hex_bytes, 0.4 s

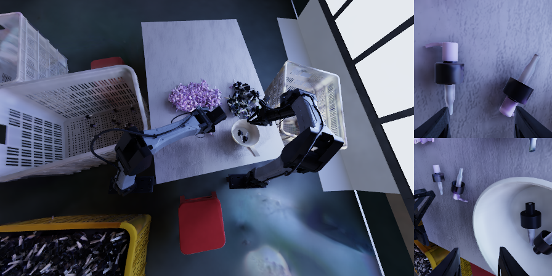R 289 595 280, -66 75 2, 75 66 -2, 31. L 51 670 266, 9 94 33, 99 -13 11, 51. Camera 745, 9 95 29, 100 -9 0

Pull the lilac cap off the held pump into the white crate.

8197C97FD80F80C7FAAB683978C83B8397E684C7B3
